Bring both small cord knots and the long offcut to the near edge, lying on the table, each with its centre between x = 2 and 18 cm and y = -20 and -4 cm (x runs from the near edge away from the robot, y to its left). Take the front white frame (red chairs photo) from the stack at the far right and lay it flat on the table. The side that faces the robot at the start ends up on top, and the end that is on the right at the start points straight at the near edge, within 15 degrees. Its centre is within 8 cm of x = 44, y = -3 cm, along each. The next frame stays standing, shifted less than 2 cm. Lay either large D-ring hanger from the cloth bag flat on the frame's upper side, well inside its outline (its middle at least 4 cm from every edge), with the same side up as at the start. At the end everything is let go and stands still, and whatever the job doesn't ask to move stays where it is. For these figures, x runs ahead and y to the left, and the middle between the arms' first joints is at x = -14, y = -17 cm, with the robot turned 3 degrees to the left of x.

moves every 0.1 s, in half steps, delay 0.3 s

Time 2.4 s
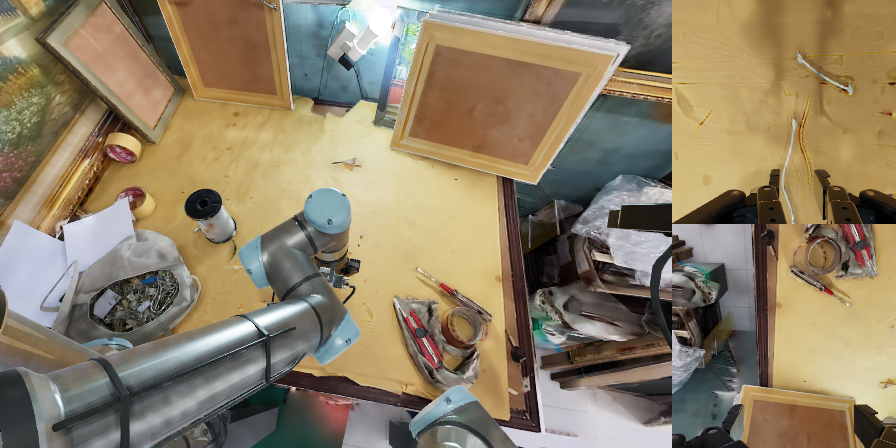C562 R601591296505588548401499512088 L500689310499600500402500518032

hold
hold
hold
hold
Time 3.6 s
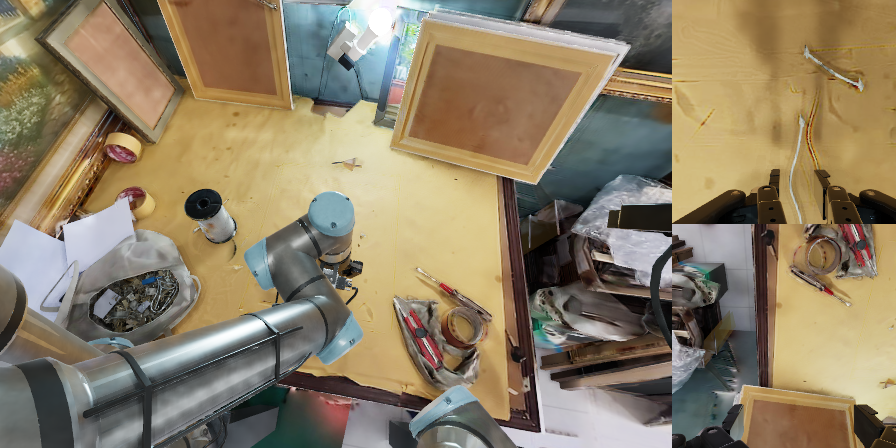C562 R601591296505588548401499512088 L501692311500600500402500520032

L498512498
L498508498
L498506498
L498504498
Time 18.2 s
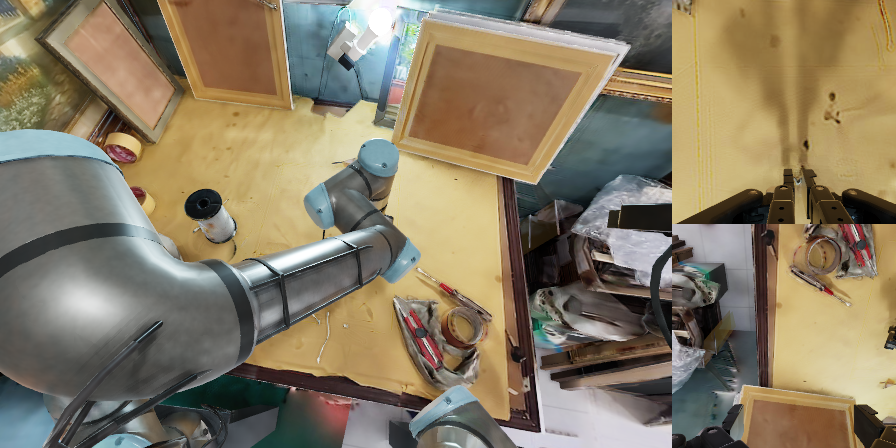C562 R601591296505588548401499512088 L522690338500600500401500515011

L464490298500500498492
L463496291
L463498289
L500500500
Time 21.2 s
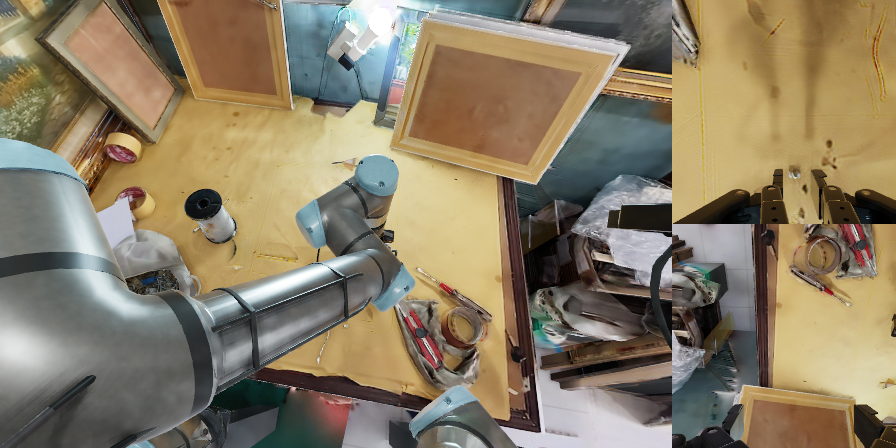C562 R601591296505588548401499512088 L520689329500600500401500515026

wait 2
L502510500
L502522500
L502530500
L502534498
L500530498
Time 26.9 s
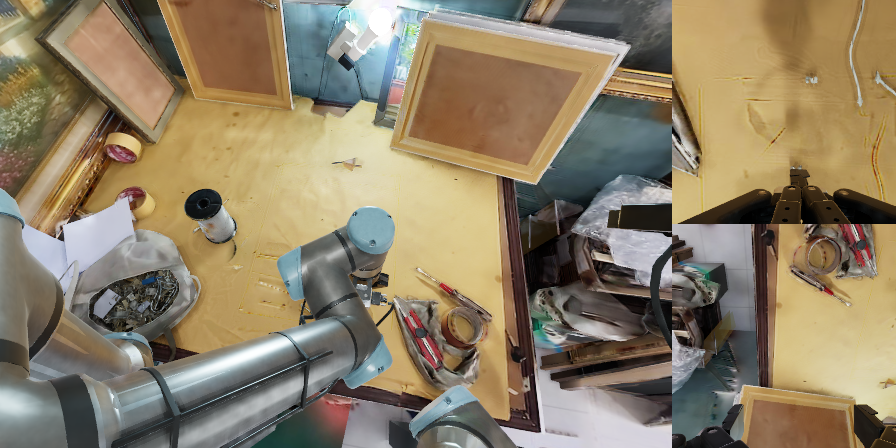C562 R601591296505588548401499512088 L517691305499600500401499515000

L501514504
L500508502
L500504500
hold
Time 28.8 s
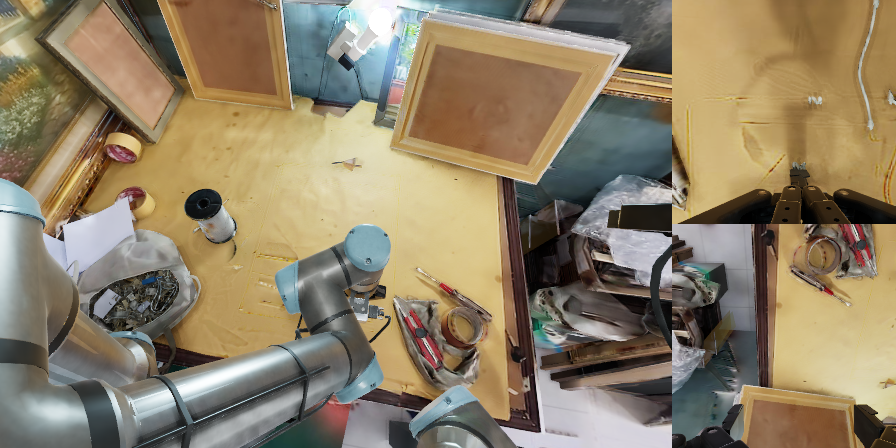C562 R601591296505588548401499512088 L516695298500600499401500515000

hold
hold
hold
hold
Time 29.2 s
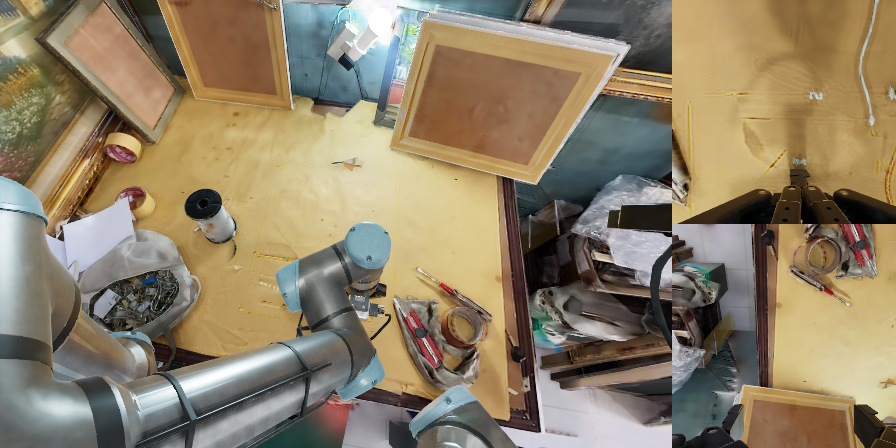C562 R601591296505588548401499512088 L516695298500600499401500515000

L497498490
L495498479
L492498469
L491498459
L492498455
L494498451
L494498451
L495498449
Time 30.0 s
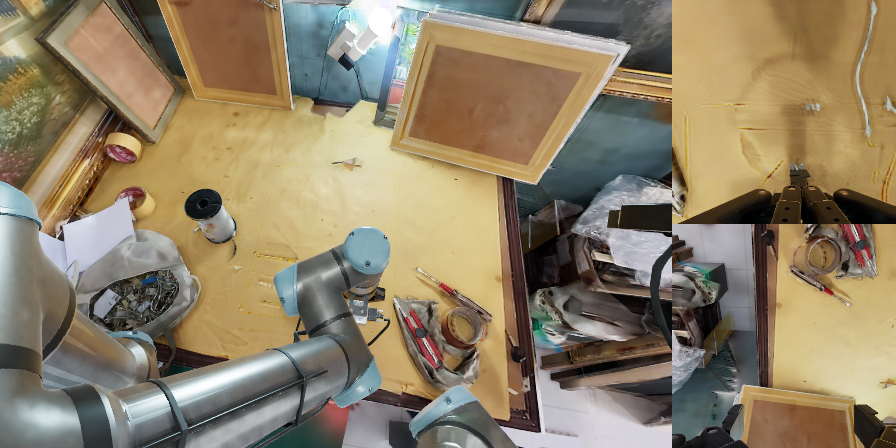C562 R601591296505588548401499512088 L514695294499600499401499515000

L497498461
L499496474
L500498484
L501498490
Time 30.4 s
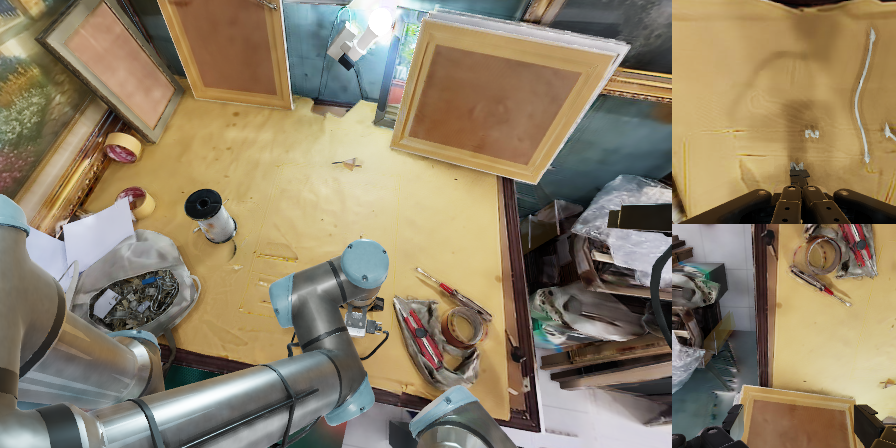C562 R601591296505588548401499512088 L514695289499600499401499515000

L503498494
L502498496
hold
hold
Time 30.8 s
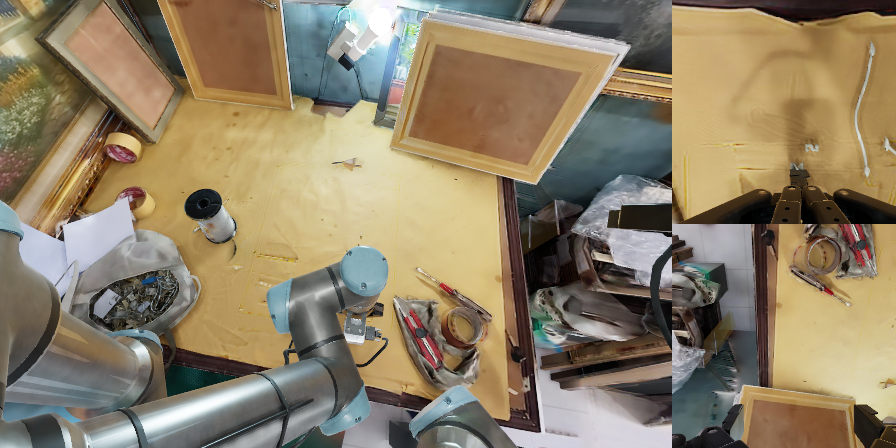C562 R601591296505588548401499512088 L513695288499600499401499515000

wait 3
R513504522499494496500 L502478518
R527508544499486492500 L503458537
R551516585496474483500 L511440584508502497500
R571520620495464477500 L516428625515504494500
R588526649494454471500 L521436666528508489500
R599530668494448467500 L525446695536510485500
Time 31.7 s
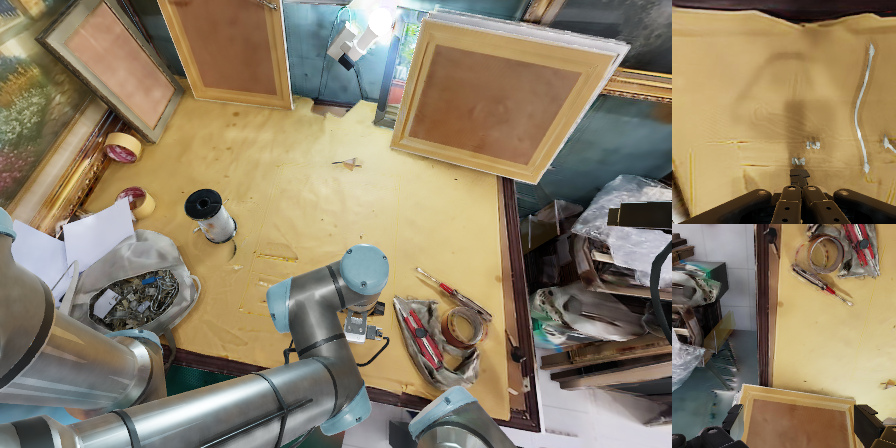C562 R604592301505588548400502507088 L515691291500600500401500515000

R605534681494446465500 L526460715541512483500
R607536685495444463500 L527468725545512482500
R608536690495444463500 L527472729547512482500
R608536690493444463500 L526474731547512480500
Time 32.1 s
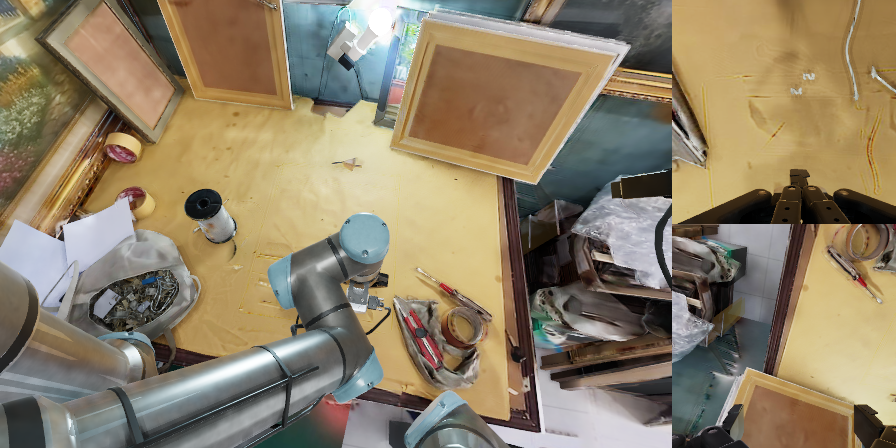C562 R615595320507588546402514486088 L518684313506599513402504519000

R610536690493442463500 L526474731547512480500
R610536690493442463500 L526476733547512480500
R610538690493442463500 L526476733549512480500
R610538690492442465500 L526476733549512480500
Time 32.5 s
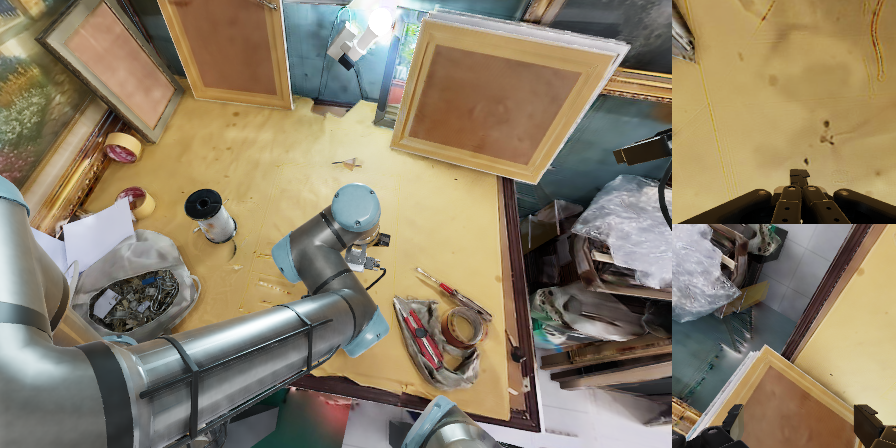C562 R627598339509588546410527466088 L521681337515595529403507525000

R610538690492444465500 L526476733549512480500
R610538690492444465500 L526476731549512482500
R610536690495444463500 L524476731549512482500
R611536688495442463500 L524478731547512482500
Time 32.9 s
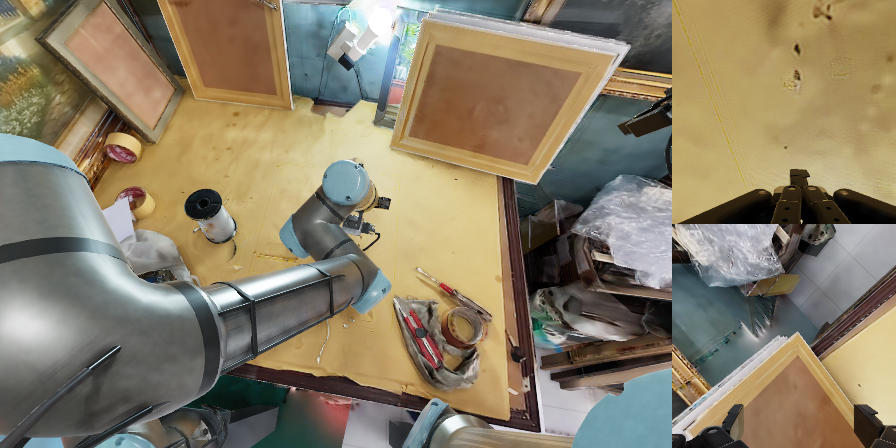C562 R640603362511588546425538445088 L525678364525585546406511532000

R609536686495444463500 L529490726545512482500
R607536683492444465500 L534502722541510483500
R594534659494452469500 L539524685530508488500
R581530638493458473500 L539544650519506492500
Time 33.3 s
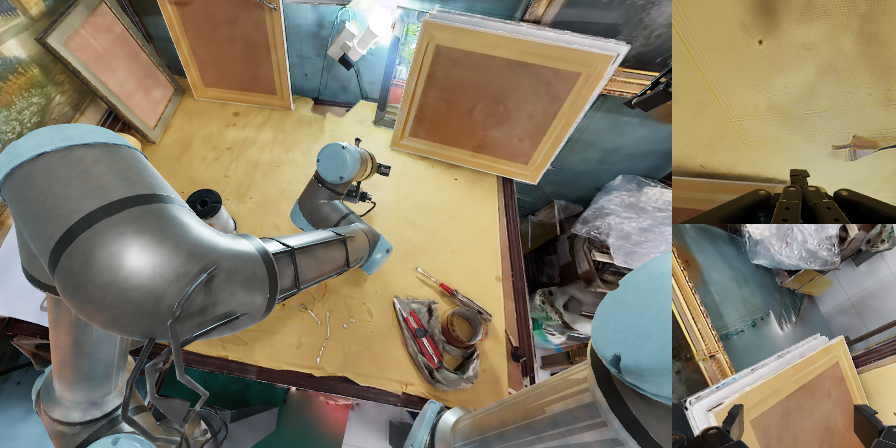C562 R655607388514587547450547427088 L530674395535570562409511539000

R554522594496470481500 L529540601510502497500
R535516559498482488500 L518532561
R518510533499490494500 L508522533
R508506517 L502514516
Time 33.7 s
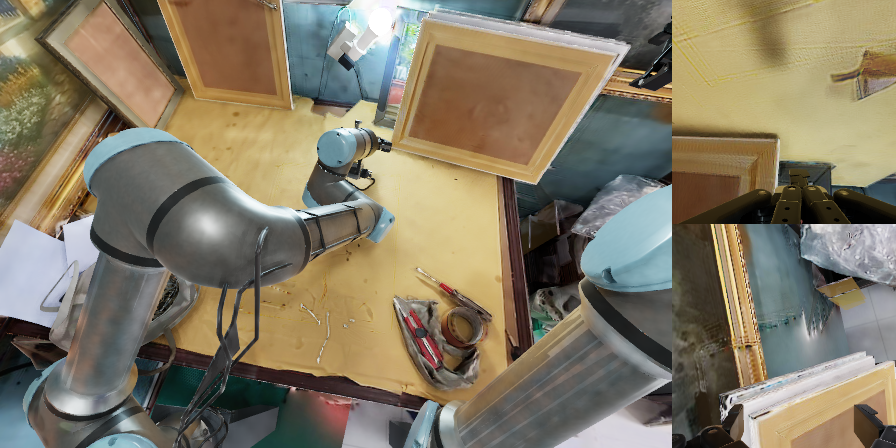C562 R665610403515587547468550419088 L534677413540563567410511543000

R503504508 L499510510
R501502504 L497508506
L496506503
L496504501
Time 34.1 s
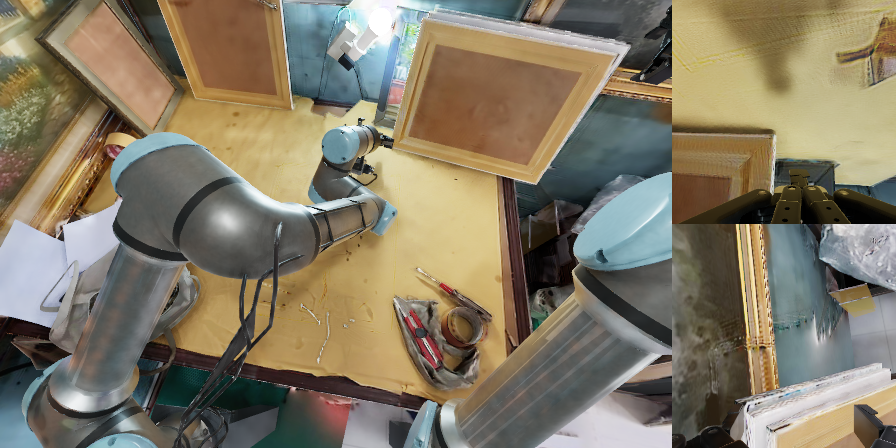C562 R667611407516587548473550418088 L536679417540562568410511543000

hold
hold
hold
hold
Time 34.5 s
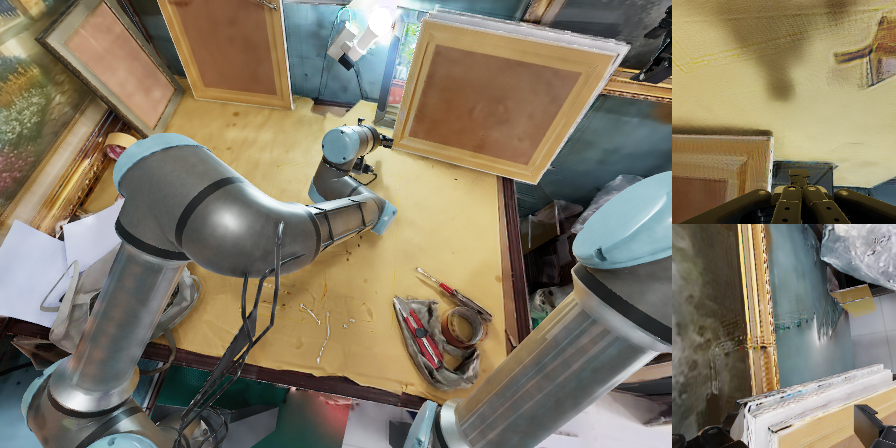C562 R667611408516587547473550418088 L535680418539562568410510543000

hold
L512512516
L522524535
L530534550
L534542561
L535538557
L535532553
L536522535
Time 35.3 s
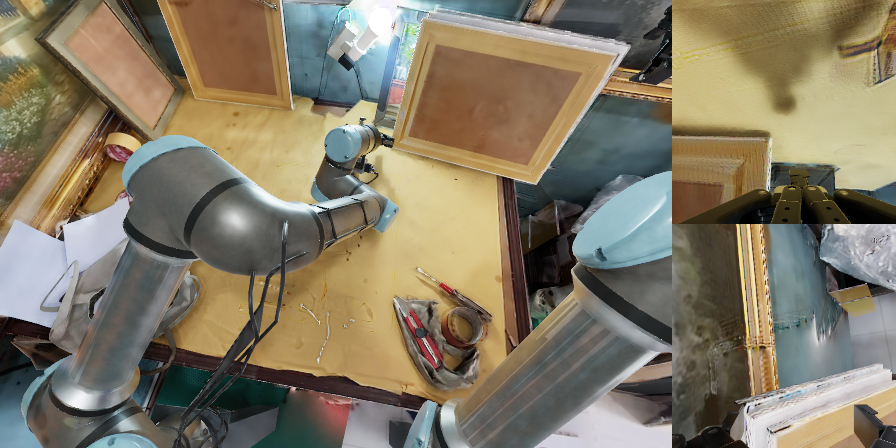C562 R667612408516587547473550418088 L538683423539562568410510543000

L538514521
L542508505
L547504494
L554502487
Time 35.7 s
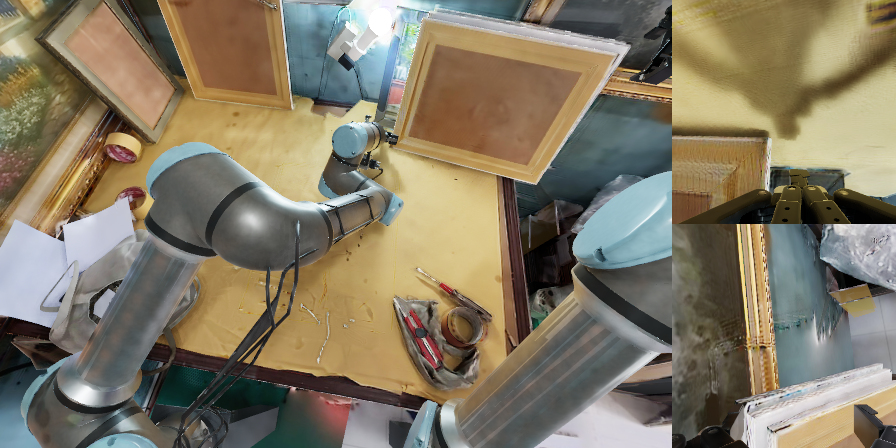C562 R667611407516587547473550418088 L541686428539562568410510543000

L557502483
L561502482
L563502480
L563502480
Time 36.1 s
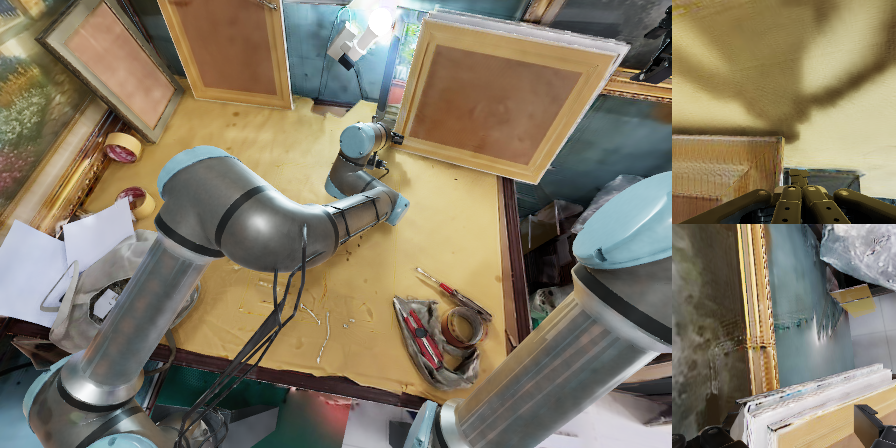C562 R667611408516587547473550418088 L546687427539562568410510542000

L565500478
L563500478
L563500478
L551500482
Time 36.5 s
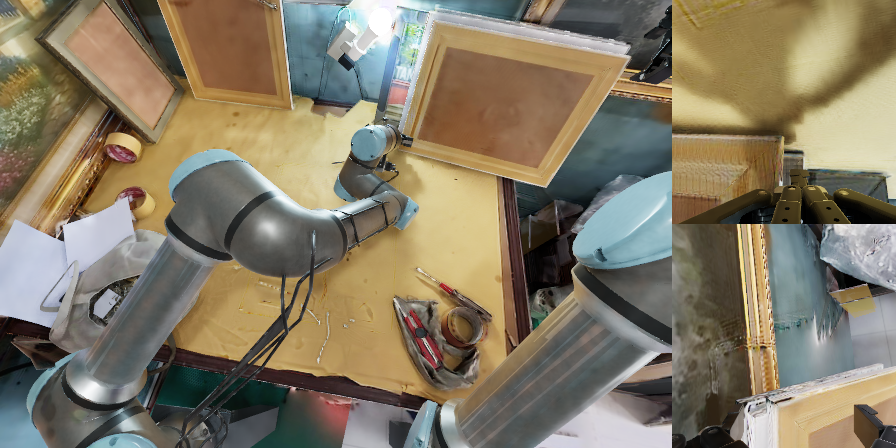C562 R667611408516587547473550418088 L553687425539562568410510542000

L536500487
L523500491
L515500494
L510500497
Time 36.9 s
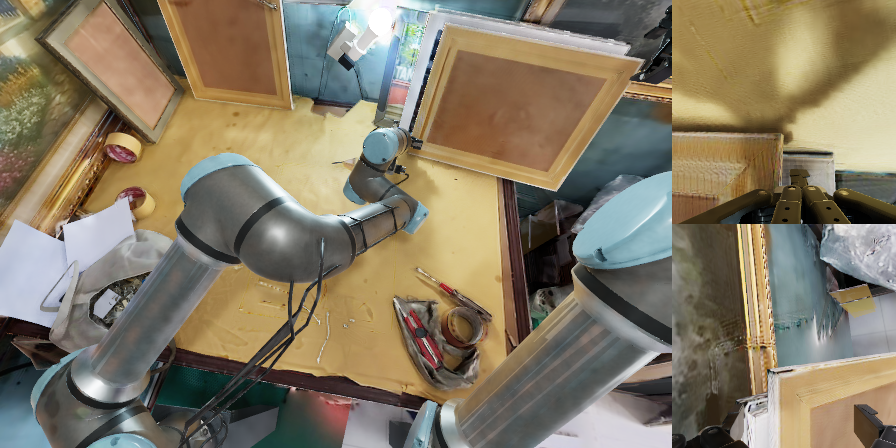C562 R667611408516587547473550418088 L559687423539562568410510543000

L508500497
L508502497
L506502497
L504502499
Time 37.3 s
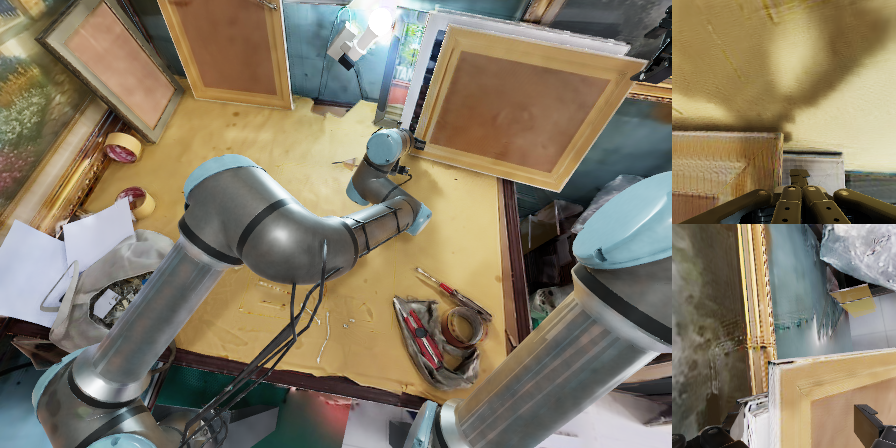C562 R667611408516587547473550418088 L560687423539562568410510543000

hold
hold
hold
hold
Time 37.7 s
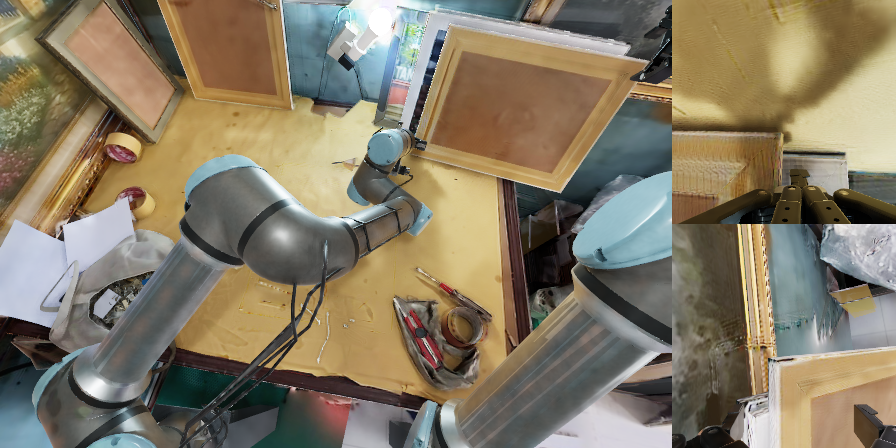C562 R667611408516587547473550418088 L561687422539562568410510543000

R516514498 L484484484500502500500
R533526498 L468468468
R544542502 L436442435500506502500
R550556506 L409416411499508504500
R540564517 L380412386494516511500
R531566524 L360414369491524519500
R524566531 L347420357487530524500
R518566535 L340426350486534528500
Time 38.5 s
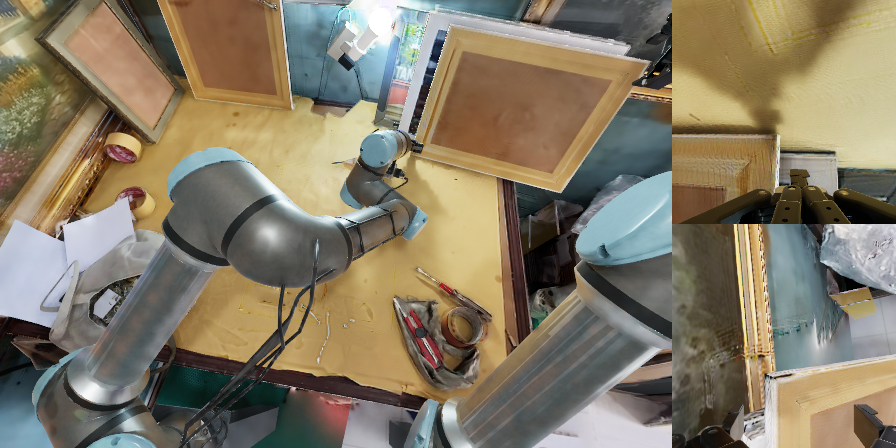C562 R673617408516587547473550418088 L552680412541564565412509546000

R513550528 L337430346484536532540
R508536519 L335432343484538532540
R498522498 L335432343484538532540
R492516481 L335434343484540532540
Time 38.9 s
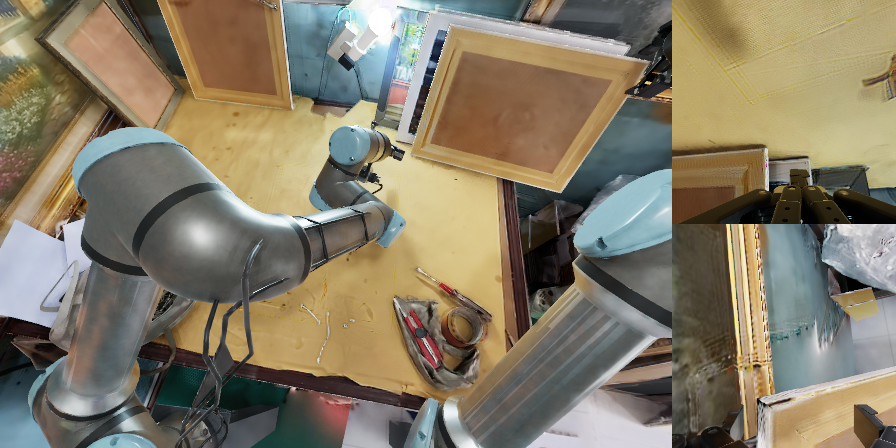C562 R675625412516587547473550418088 L534670394541572555418502558000

R485504458498500502500 L335434343484540532528
R479488441496500501500 L335436343481540534513
R476474424492500503491 L335436343481540534500
R471466412490500503491 L333438343481540534500
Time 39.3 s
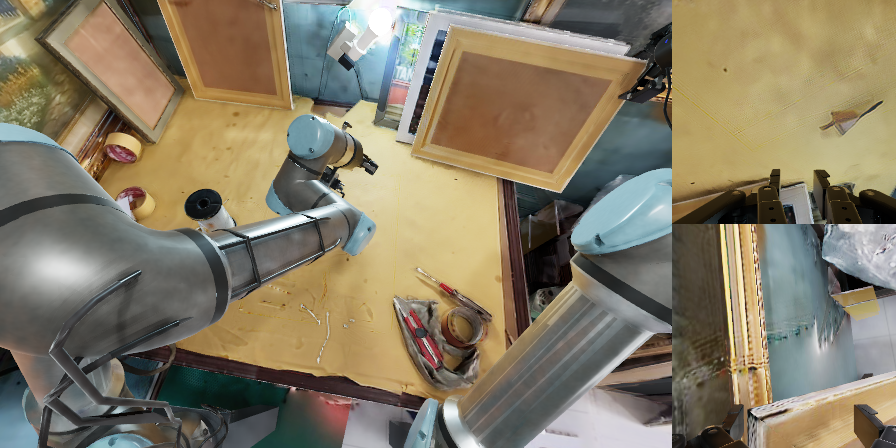C562 R675627410516587547473550417088 L515662375539581543429496571041

R467462401485500504483 L331442345484538532500
R465460395483500506483 L326446346484538532500
R456460389477500509474 L320454351484536530500
R448458386470500510479 L315462355484536530500
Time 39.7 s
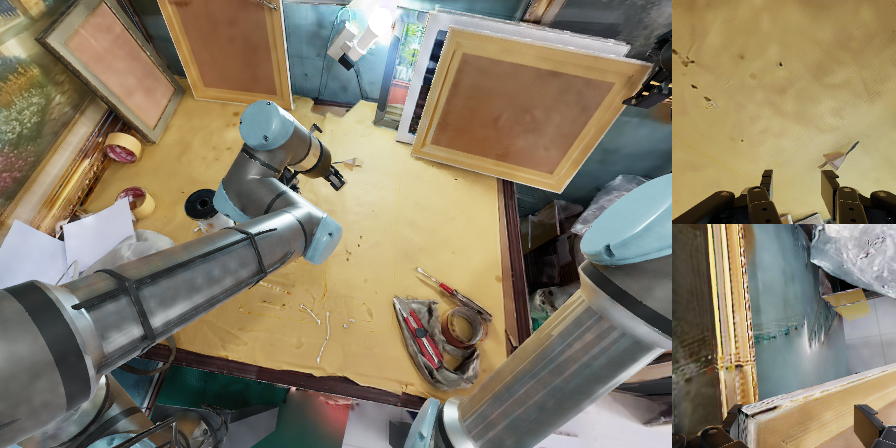C562 R672624402515588545473547416084 L498656359534589532441494581044

R425462397466500512473 L310472362484534528500
R405468409464500511478 L306482366486532526500
R377476436468500510478 L301492373487530524500
R360478458473500509485 L298500379487528523500
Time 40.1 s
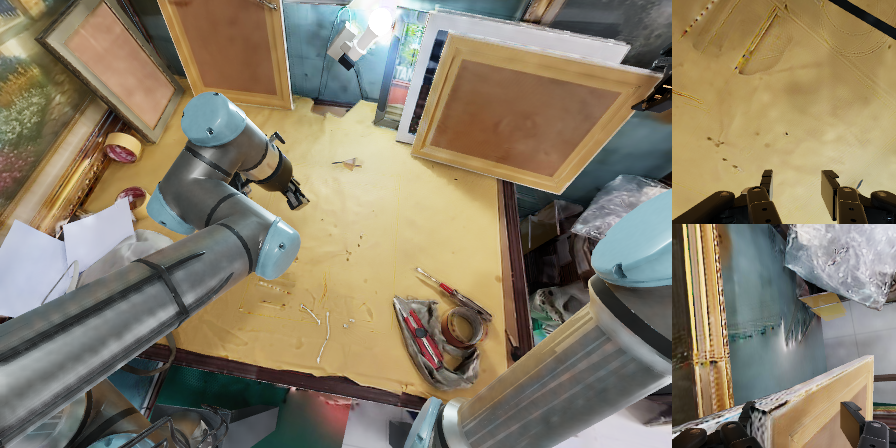C562 R667619389512593535471537412064 L477650342526594521455493589044

R345484484477500507487 L295512387489526523500
R334488503481500506492 L292518392489526521500
R329490516485500504491 L289526398489524521500
R324492521488500502494 L289530400489524519500
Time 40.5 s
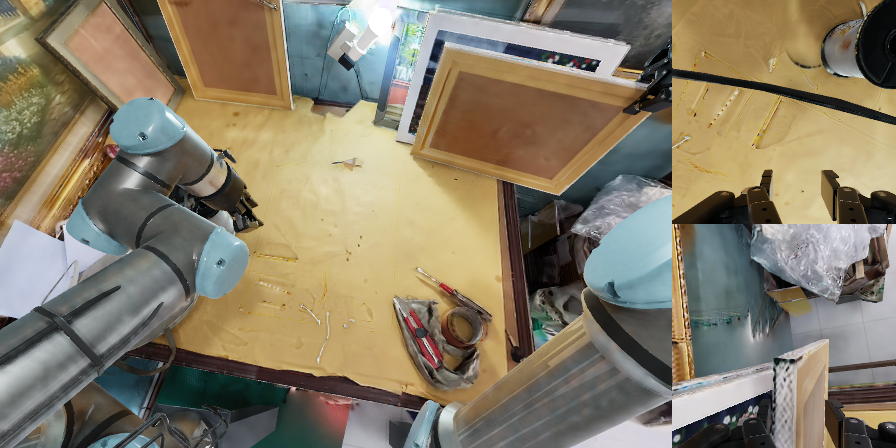C562 R650617382507597522470523407044 L450650325518598512469494595044

R332492520490500503492 L289532402489522519500
R342494518490500503494 L289534402489522519500
R359494512492500503494 L289540404489522519500
R374496506492500503495 L289544404491522519500
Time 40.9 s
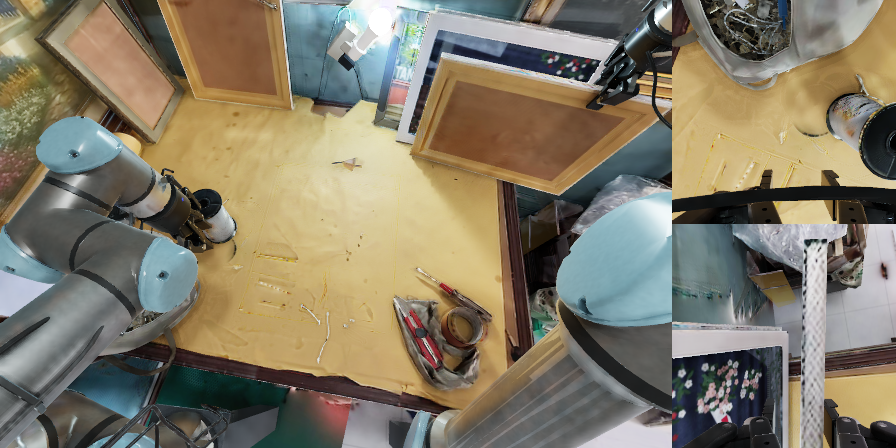C562 R629616384505599516469517406037 L425653314511599506479496598044

R409498502494500501500 L315576415492518517500
R441498500 L342608425492516513500
R466498500 L390622447495510509500
R482496500 L430626465497508506500
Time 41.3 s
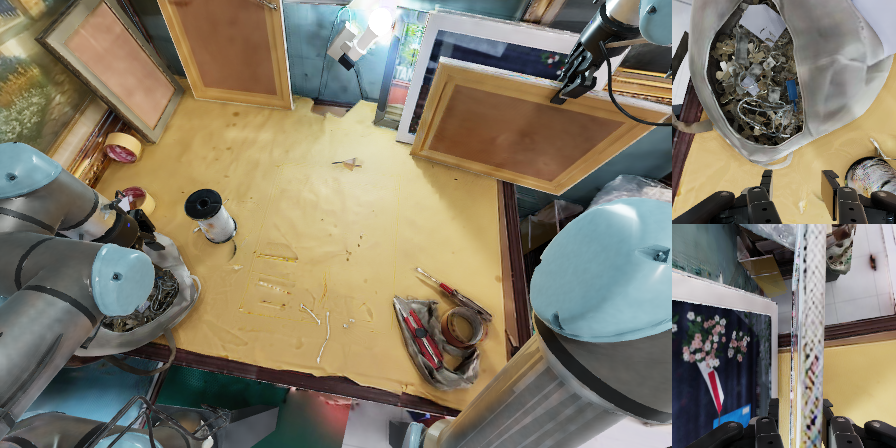C562 R614616385504599512469513406033 L401659303503600502488499599044

R492496499500500500468 L460596479
R496496499500500500468 L479564487
R498496500500500500468 L489536493
L493518495
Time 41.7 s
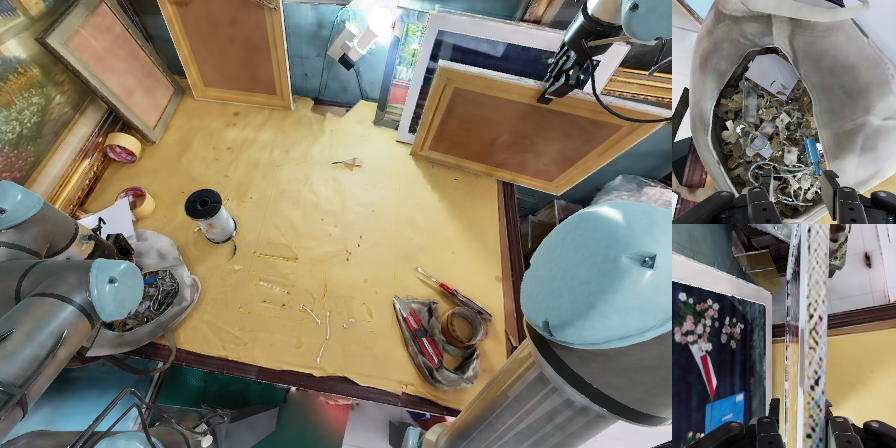C562 R611616385504599511469512406032 L391673298501600500492500600044

R500498500500500500477 L494508497
R500498500500500500484 L496504498
R502498500500500500484
R502498500500500500484
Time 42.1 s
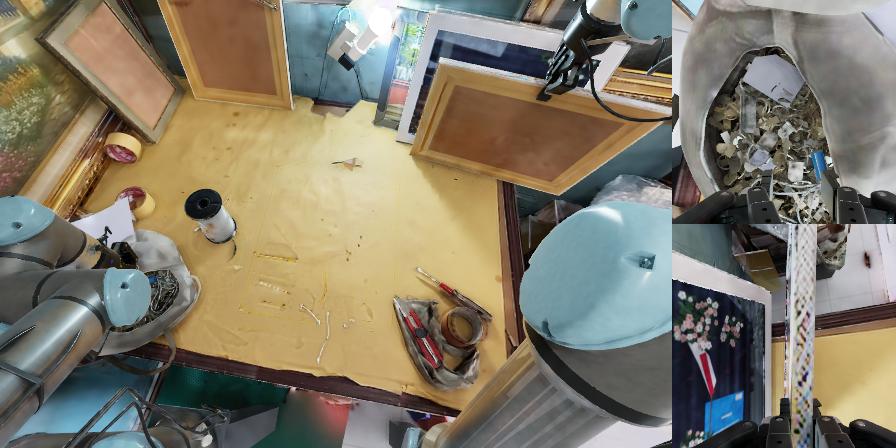C562 R611616385504599511469512406016 L390677298500600500493500600044

hold
L500496500
L500496500
hold
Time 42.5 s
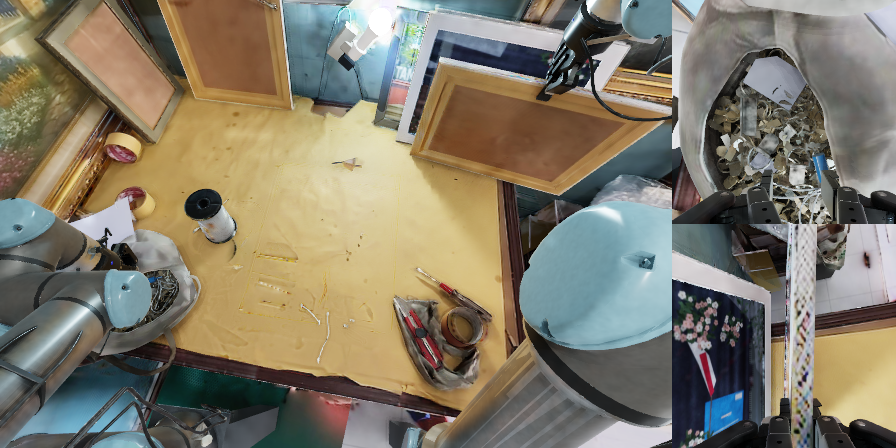C562 R611615385504599511469512406016 L390677297500600500493500600044

hold
hold
hold
hold
hold
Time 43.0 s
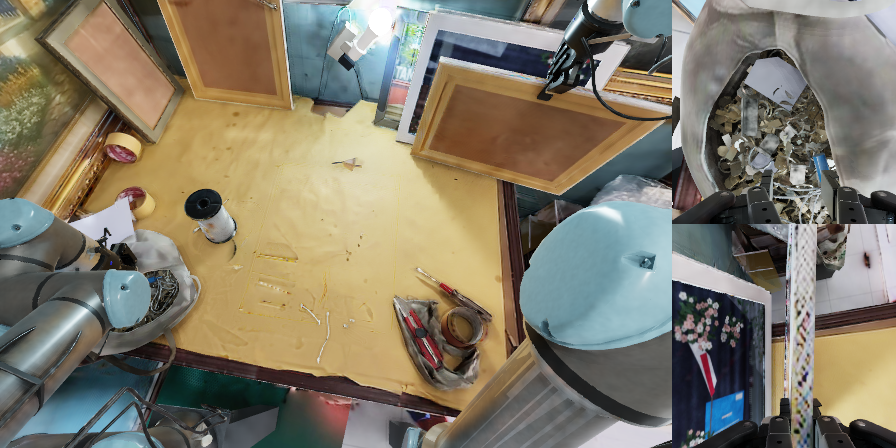C562 R611615385504599511469512406016 L390676297500600500493500600044

R497480494
R494456487
R474436481498506502490
R455418474498512502490
R406428476493526505490
R366444478491538509490
R329464484486548512490
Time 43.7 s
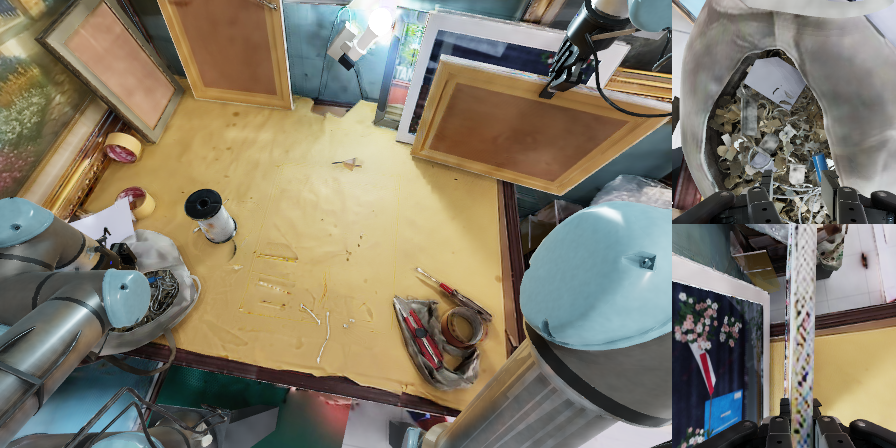C562 R609610383503599510467511406016 L390676297500600500493500600044

R304476487484554514490
R292488489482558516490
R284494488480560516490
R282496486480562516490
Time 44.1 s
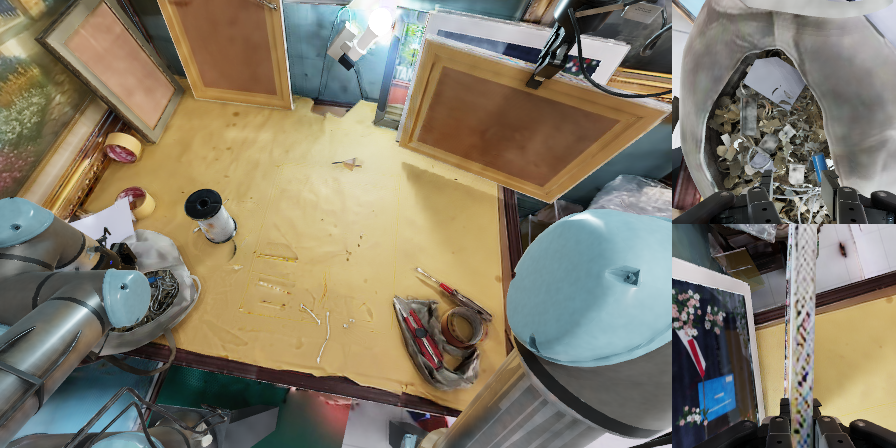C562 R593605382501600506453506412016 L390676297500600500493500600044

R280498483482564516490
R279502479482566518490
R279504477483566520490
R280508473485566522490
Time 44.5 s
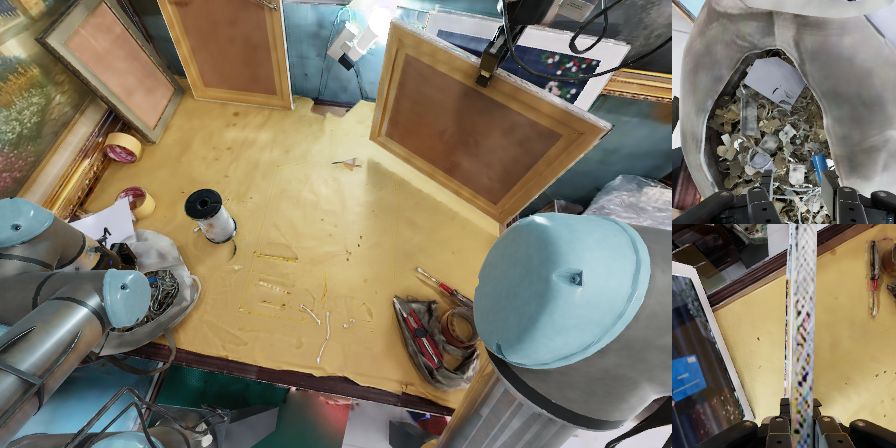C562 R564604380494600497430494429016 L390676297500600500493500600044

R280510469485566522490
R281514463487568524490
R284518458487568524490
R284516452490570527490
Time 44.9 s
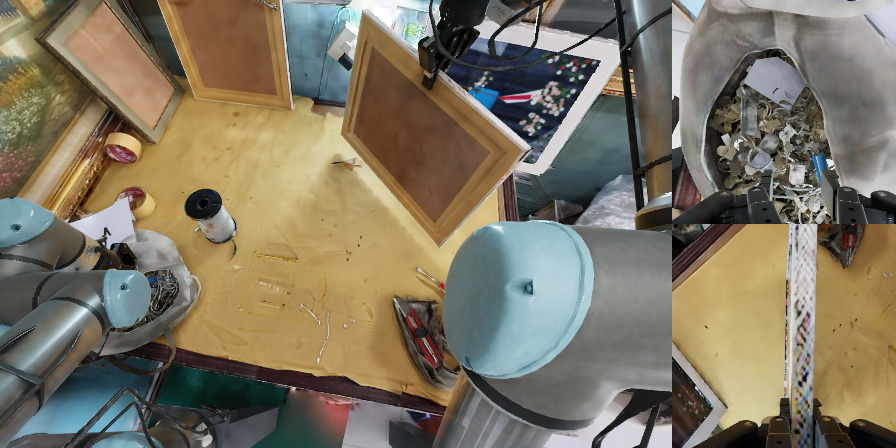C562 R541605378485599494416485448017 L390676297500600500493500600044

R285518448492570527490
R287522444492572527490
R290524442494572529490
R317540446494564531490
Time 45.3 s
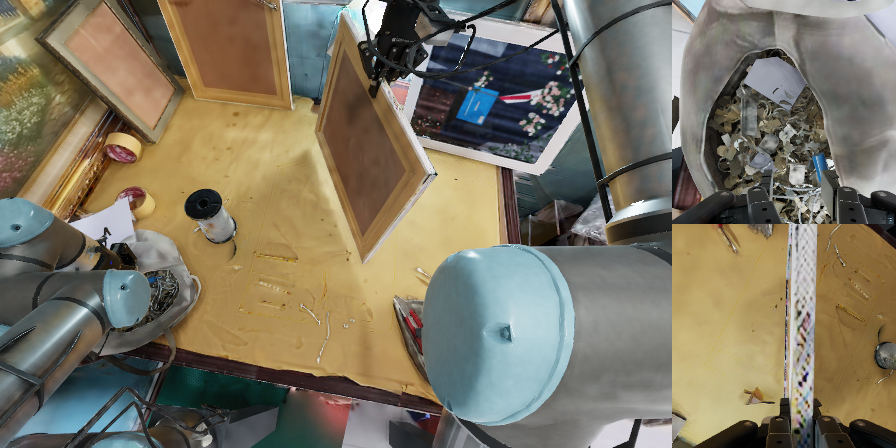C562 R512608373472596496406472479017 L390676297500600500493500600044

R347554452495556536490
R400562463498540534490
R445566471500526530490
R481560479501514524490
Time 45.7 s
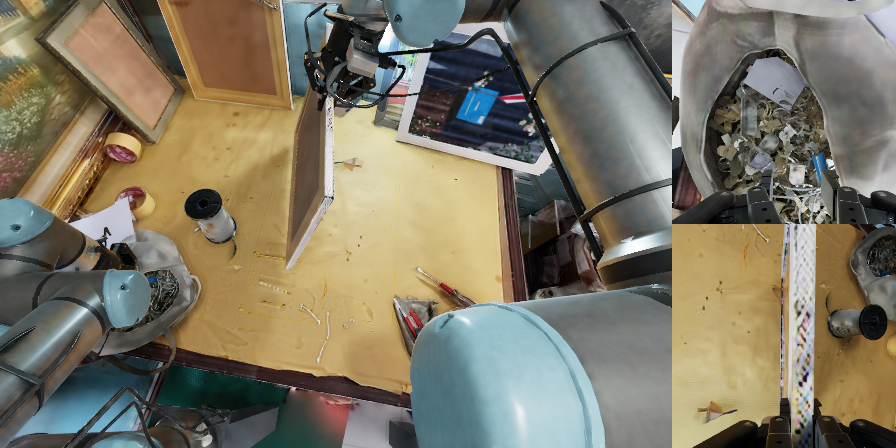C562 R492612368462592502408462503017 L390676297500600500493500600044

R504554486501508520490
R509536491502504514490
R509522493501502510490
R523522493503500510514
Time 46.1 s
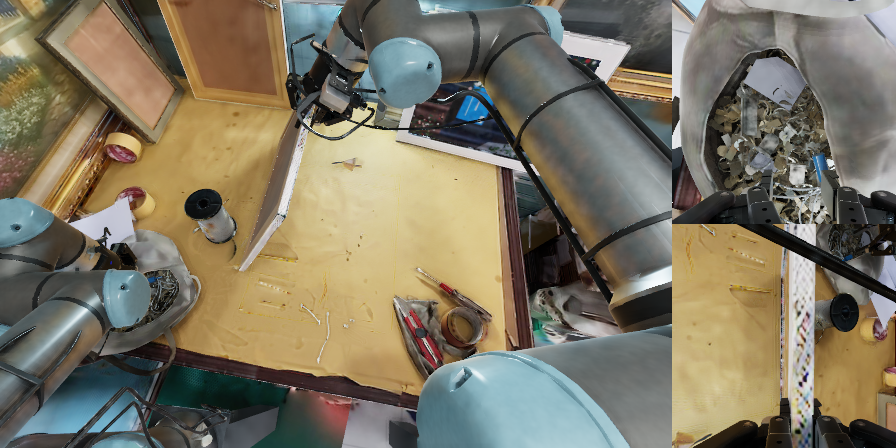C562 R486621364451587507414451513017 L390676297500600500493500600044

R538526491502500512509
R560540490503500521513
R576552486505500527513
R593570484505500537518
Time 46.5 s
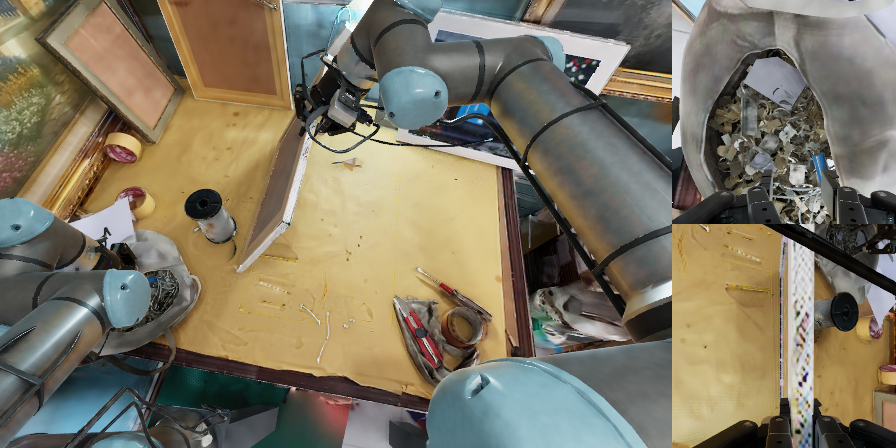C562 R488624364447585508416447513017 L390676297500600500493500600044

R605584481506500543507
R610598480508500549512
R611608480509500552510
R606616479509500552511
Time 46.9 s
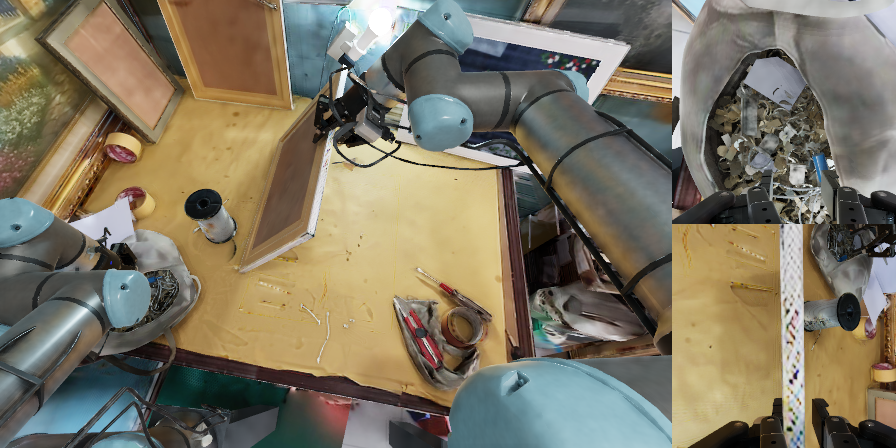C562 R499632362436576509425435512031 L390676297500600500493500600044

R601624481509500552508
R591630484508502547508
R583632485506502543506
R570632487505502537500
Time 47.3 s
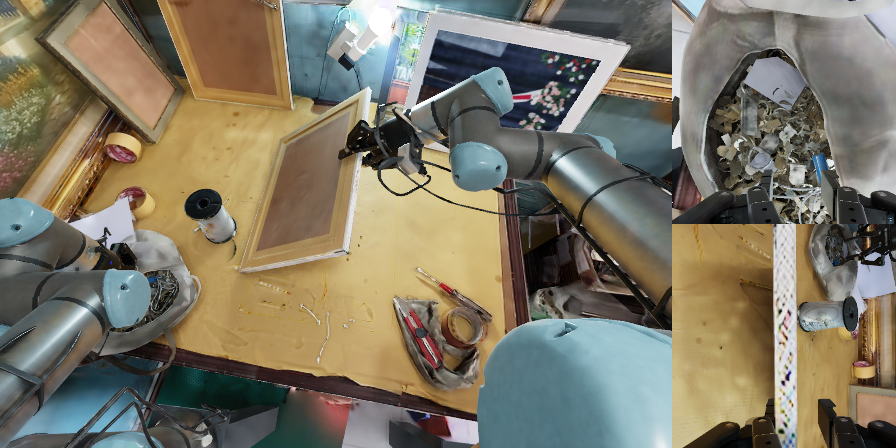C562 R512646360421561511440421509040 L390676297500600500493500600044

R562630488504500531500
R550624490503500523500
R539616491502500516500
R531608492501500510500
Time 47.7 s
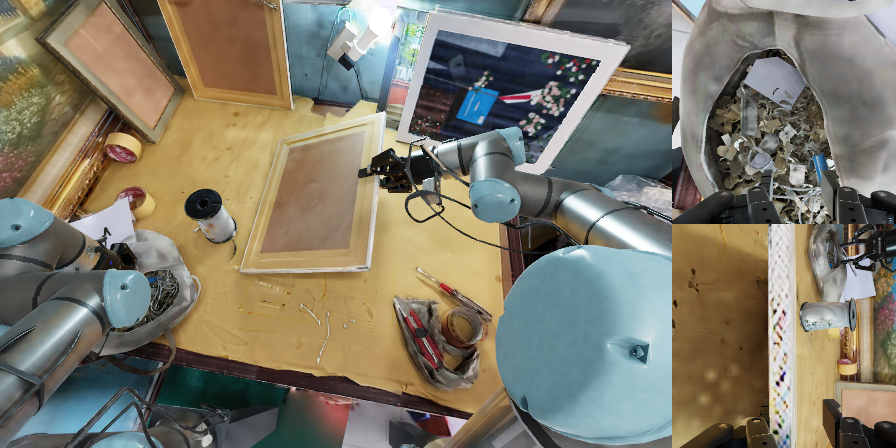C562 R521662359413547513453412507045 L390676297500600500493500600044

R525604493
R521592493
R519582494
R521568495
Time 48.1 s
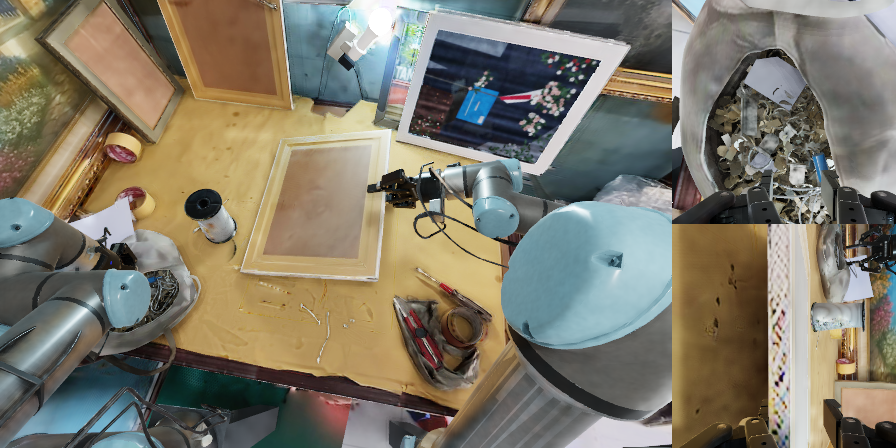C562 R526675358410543513458410506045 L390676297500600500493500600044

R523558493
R527542493
R531530492
R533518492
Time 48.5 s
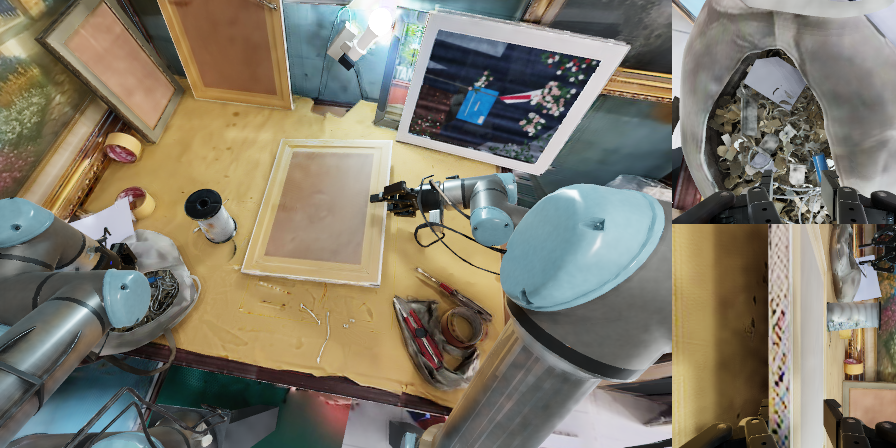C562 R528683358410542513458409506045 L390676297500600500493500600044

R535512492
R537506493
R537504493
R537502493
